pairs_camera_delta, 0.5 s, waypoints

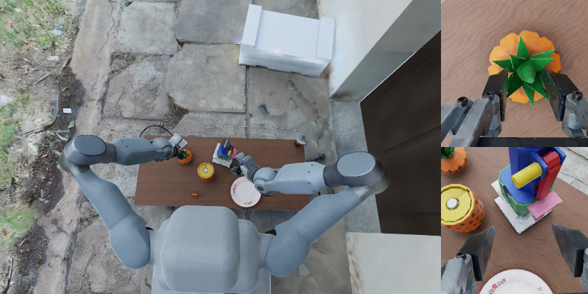R 74 78 1213, -35 -18 92, 79 -58 19, 59. L -213 41 1362, 17 12 98, 76 62 -21, 33. Camera 1529, 0 -31 -95

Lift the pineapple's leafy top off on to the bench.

R: position x=+0 y=+0 z=+0 rotation rx=-0.1 ry=-0.1 rz=-0.1 grip=+1 | L: position x=+0 y=+7 z=+18 rotation rx=-0.1 ry=-0.8 rz=+1.1 grip=-21
